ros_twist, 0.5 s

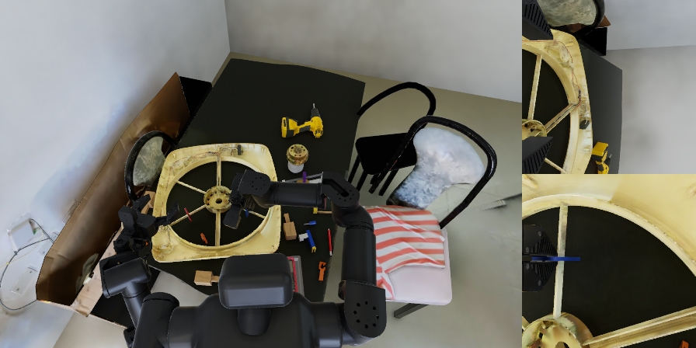R 491 27 94, 24 -11 -97, 39 92 -1, 5. L 481 329 220, 92 -28 -27, -29 -96 2, 108. Camera -105 -22 1185, 57 -1 -82, -4 -100 -2

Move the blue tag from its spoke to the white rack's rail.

right_twist: {linear: {x: -0.018, y: 0.008, z: 0.002}, angular: {x: 0.00, y: 0.00, z: 0.00}}
right_gripper: {position: 0.000}
left_twist: {linear: {x: 0.000, y: 0.000, z: 0.000}, angular: {x: 0.00, y: 0.00, z: 0.00}}
left_gripper: {position: 0.108}
